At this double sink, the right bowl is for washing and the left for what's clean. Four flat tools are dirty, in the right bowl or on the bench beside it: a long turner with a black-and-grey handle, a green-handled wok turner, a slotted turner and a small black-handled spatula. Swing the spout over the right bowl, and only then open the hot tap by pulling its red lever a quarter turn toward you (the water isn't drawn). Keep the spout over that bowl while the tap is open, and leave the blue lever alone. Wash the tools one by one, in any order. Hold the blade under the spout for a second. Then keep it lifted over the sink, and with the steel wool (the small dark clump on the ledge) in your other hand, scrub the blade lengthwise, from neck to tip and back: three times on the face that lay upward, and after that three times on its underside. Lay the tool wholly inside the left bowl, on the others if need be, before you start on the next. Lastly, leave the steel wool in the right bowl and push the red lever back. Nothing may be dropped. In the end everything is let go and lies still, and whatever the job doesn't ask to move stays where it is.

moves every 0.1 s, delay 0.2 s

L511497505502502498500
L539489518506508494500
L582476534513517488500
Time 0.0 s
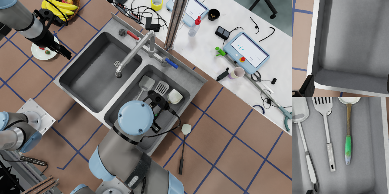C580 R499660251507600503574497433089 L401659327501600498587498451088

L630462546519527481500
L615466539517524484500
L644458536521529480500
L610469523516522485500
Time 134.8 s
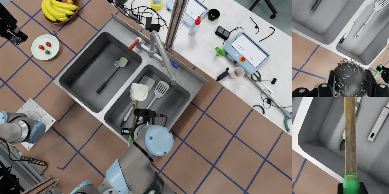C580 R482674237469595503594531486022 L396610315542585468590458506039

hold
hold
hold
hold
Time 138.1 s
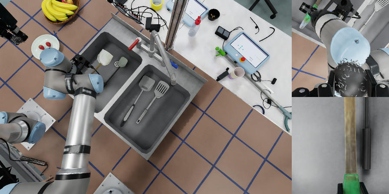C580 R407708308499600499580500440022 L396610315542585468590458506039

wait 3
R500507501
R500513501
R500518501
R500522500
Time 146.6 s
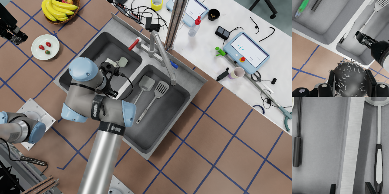C580 R452683285500600499586500449038 L396610314542585468590458506039

R562592472
R561595463
R548577465
R534556472
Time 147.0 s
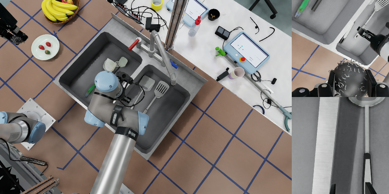C580 R466703280500600499586500449038 L396610314542585468590458506039

R521537481
R511521489
R505511495
R502506498
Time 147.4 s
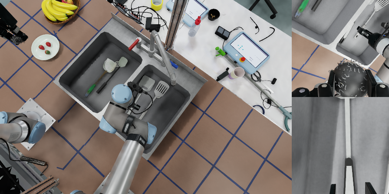C580 R475718273500600499586500449038 L396610314542585468590458506039

R501504499
R500503499
R500502500
R500502500
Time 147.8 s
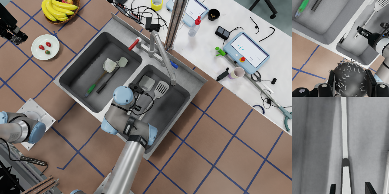C580 R476720273500600499586500449038 L396610314542585468590458506039

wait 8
R500506499500500500508
R499512499500500500508
R499517499500500500508
R499521500500500500508
R499523500
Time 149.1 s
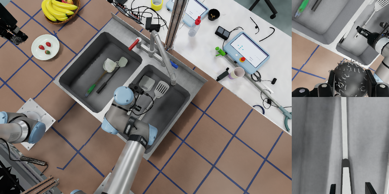C580 R476721273500600499586500449044 L396610314542585468590458506039

R499524500
R499524500
R499522500
R499520500
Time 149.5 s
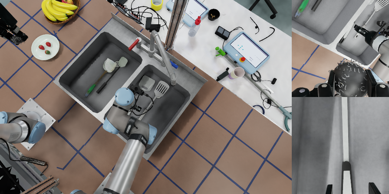C580 R476727273500600499586500449047 L396610314542585468590458506039

R499519500
R499518500
R499516500
R499515500
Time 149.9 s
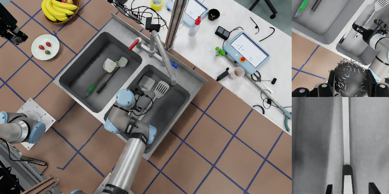C580 R476731273500600499586500449047 L396610314542585468590458506039

R499513500
R499512500
R499511500
R499510500
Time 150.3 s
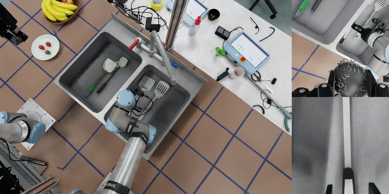C580 R476735273500600499586500449047 L396610314542585468590458506039

R499509500
R499508500
R499507500
R499506500
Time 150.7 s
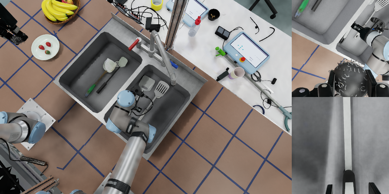C580 R476738272500600499586500449047 L396610314542585468590458506039

R499506500
R500505500
R500505500
R499504500
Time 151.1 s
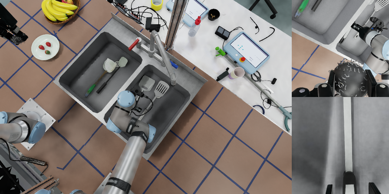C580 R476739272500600499586500449047 L396610314542585468590458506039

R499504500
R499504500
R499504500
R499504500
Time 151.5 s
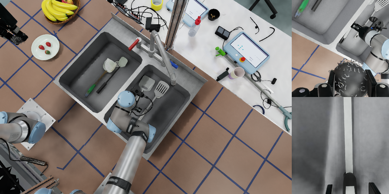C580 R476740272500600499586500449047 L396610314542585468590458506039

R499504500
R499504500
R499504500
R499504500
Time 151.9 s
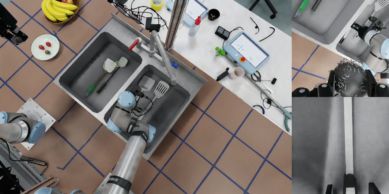C580 R476741272500600499586500449047 L396610314542585468590458506039

R500503500
R500502500
R500501500
hold
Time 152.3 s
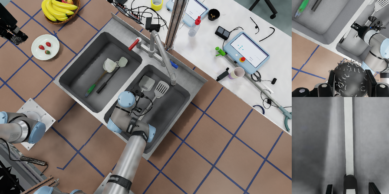C580 R476742272500600499586500449047 L396610314542585468590458506039

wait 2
R499500500500500500460
R499500500500500500460
R499500500500500500460
hold
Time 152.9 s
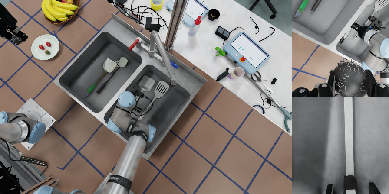C580 R476742272500600499586500449047 L396610314542585468590458506039

R500500500500500500467
R500498499500500500480
R500498499500500500480
R500498499500500500480
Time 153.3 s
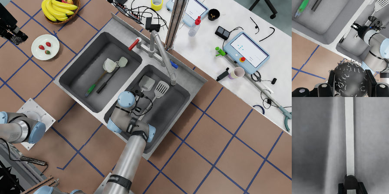C580 R475742273500600500586500449021 L396610314542585468590458506039

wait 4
R502492501
R504485502
R517469493
R530454484
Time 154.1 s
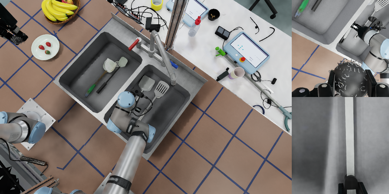C580 R475741272500600500586500449021 L396610314542585468590458506039

R540443474
R547436467
R551433463
R539448471
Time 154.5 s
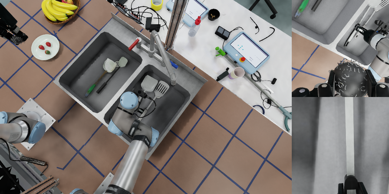C580 R481732269500600500586500449021 L396610314542585468590458506039

R540447470
R541446470500496500490
R546440467500492500490
R554437467500485500490
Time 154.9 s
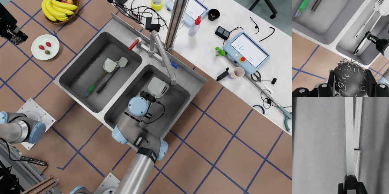C580 R492718261500600500586500449021 L396610314542585468590458506039

R543450475500486500490
R547450477500481500490
R551450480500478500490
R559446480500474500490
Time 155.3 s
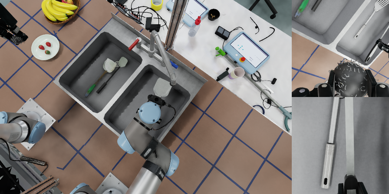C580 R503704254500600500590500457021 L396610314542585468590458506039

R566442480500471500490
R553455485500477500490
R555454485500477500490
R539468489500483500490
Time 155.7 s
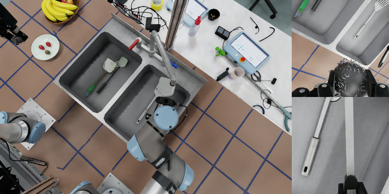C580 R518690248500600500598500479021 L396610314542585468590458506039

R527478493500489500490
R516488496500493500490
R509494498500497500490
R505498499
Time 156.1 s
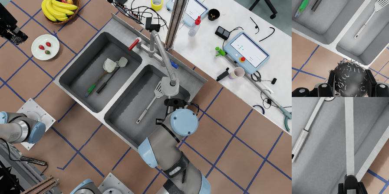C580 R526683246500600500600500491021 L396610314542585468590458506039

R503500500
R502501500
hold
hold
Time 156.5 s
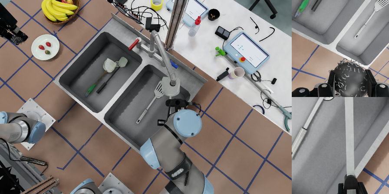C580 R527682245500600500600500493021 L396610314542585468590458506039

hold
L503501501
L512505503499499502490
L527512505498499505490
L547520507496499508490
L568530505495499511490
L589541500494499514490
